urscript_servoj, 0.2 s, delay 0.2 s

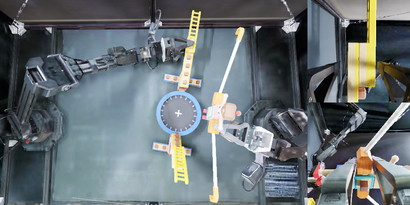R joints 34 -49 61 -104 50 18, -6 -164 324, 24 97 2, -3 -2 100, 21. L joints 34 44 1 29 -49 -111, 294 -138 112, 21 -98 -1, 1 -1 100, 61. Camera 0 -7 853, 11 1 -99, 0 -100 -1
servoj([0.5949, -0.8508, 1.0650, -1.8127, 0.8718, 0.3082]) # right
rq_move(169) # right
servoj([0.5984, 0.7716, 0.0184, 0.5055, -0.8574, -1.9290]) # left
rq_move(5) # left

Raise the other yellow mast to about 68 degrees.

rq_move(255) # right
servoj([0.6059, 0.7262, 0.0250, 0.5662, -0.8601, -1.8978]) # left
rq_move(3) # left
